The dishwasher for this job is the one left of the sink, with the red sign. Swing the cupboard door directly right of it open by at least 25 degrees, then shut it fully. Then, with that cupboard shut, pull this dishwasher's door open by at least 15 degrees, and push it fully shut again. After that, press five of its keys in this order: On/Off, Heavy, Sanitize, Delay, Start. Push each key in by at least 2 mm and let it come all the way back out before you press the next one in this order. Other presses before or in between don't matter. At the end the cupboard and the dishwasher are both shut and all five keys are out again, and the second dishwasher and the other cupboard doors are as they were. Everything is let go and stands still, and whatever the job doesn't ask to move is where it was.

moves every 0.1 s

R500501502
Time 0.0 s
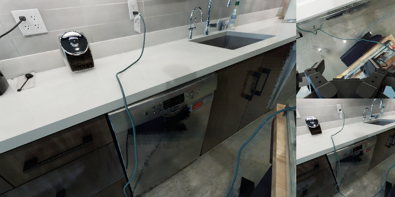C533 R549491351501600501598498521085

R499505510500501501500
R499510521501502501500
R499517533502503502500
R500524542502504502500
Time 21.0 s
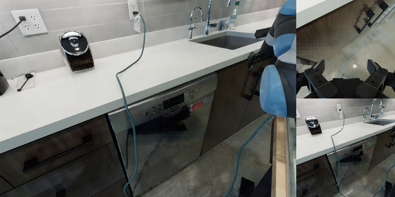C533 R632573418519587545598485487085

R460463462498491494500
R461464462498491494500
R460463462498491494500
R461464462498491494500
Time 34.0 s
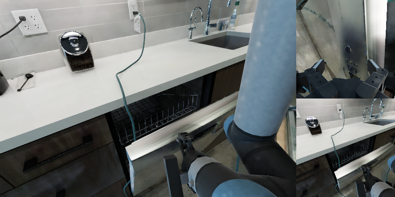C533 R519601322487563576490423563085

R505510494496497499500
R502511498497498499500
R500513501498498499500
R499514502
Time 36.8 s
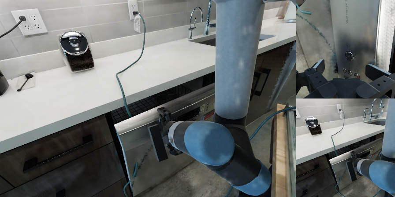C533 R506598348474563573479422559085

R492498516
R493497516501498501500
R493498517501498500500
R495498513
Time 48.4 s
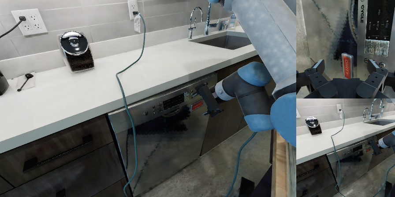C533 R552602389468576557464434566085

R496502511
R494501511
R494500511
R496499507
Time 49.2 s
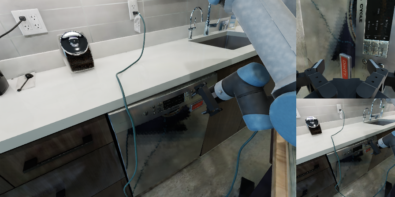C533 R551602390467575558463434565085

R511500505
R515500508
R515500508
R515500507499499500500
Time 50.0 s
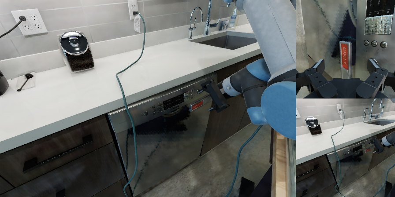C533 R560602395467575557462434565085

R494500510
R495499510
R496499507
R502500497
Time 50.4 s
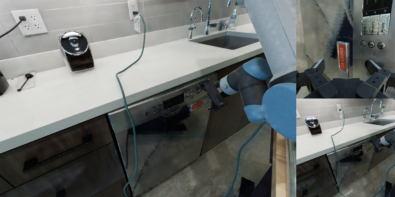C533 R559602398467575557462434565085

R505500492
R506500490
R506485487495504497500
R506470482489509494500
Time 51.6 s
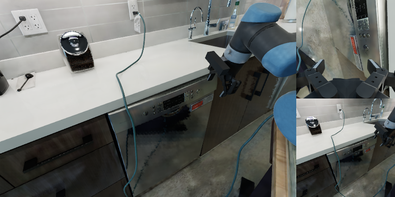C533 R565577382490593536474463589085

hold
hold
hold
hold
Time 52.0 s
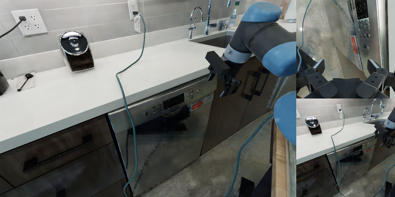C533 R565577382490593536473463589085

hold
hold
hold
hold
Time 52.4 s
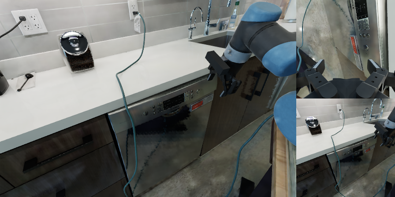C533 R565577382490593536473463589085

hold
hold
hold
hold
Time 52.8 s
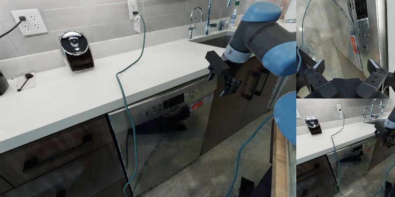C533 R565577382490593536473463589085

hold
hold
hold
hold
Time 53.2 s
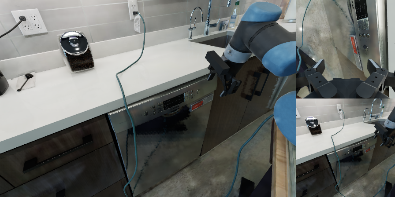C533 R565577382490593536473463589085

done
